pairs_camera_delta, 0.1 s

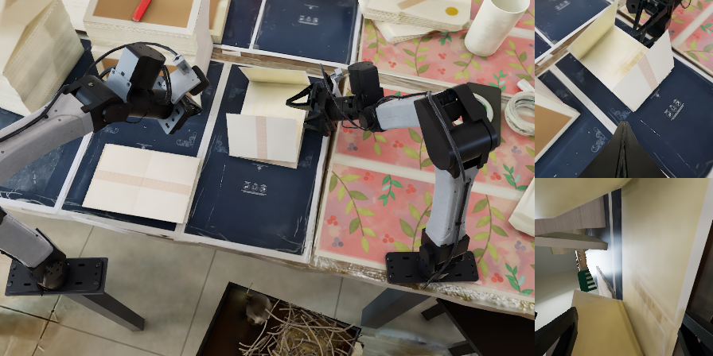R 75 -161 1139, -90 1 44, 39 46 80, 87. L -149 -144 970, 59 -3 81, 54 76 -36, 0. Camera 1026, 1 -43 -90

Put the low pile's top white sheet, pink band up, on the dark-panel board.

R: position x=+6 y=+0 z=-2 rotation rx=+0.5 ry=-0.1 rz=+0.0 grip=+9 | L: position x=+0 y=+0 z=+0
